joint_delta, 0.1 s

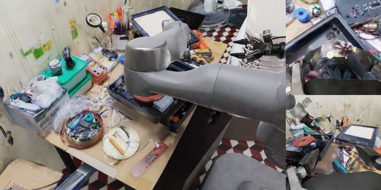R joints -141 60 55 126 33 26 -7, 272 -329 222, 96 20 -22, 21 -98 4, 88. L joints -20 -86 77 -78 -111 27 -33, 543 -197 121, 39 -40 -83, -69 -73 3, 77. Camera 133 566 833, 37 -55 -74, -83 -56 0

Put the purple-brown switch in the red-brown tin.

L479510479477480516484459
